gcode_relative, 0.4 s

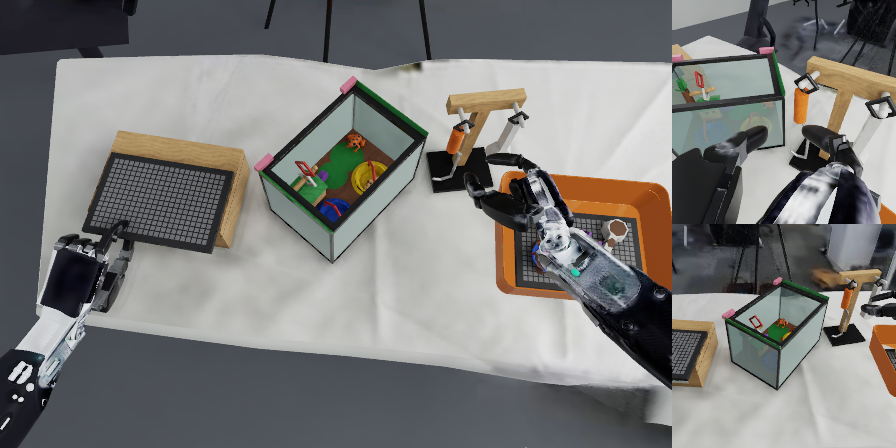R 476 -167 174, 64 66 -40, 71 -70 -1, 31, tips 20 0 148, 13 52 147, 0 30 93, -13 21 91, -33 33 92. L 370 318 74, 83 -52 -17, 15 -8 99, 26, tips 19 9 148, 29 61 137, 28 31 78, 40 30 74, 52 31 72. Camera 143 -19 770, 37 5 -93, 12 -99 0

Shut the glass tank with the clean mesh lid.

T1 G91 G1 X0.0 Y0.0 Z0.0 A0.0 B0.0 C0.0 S36.9
T2 G91 G1 X1.7 Y0.3 Z0.2 A-0.1 B-0.2 C-0.1 S0.0
T2 M100 (thumb) -1.1 10.7 -2.7
T2 M100 (index) -0.6 -7.0 -2.0
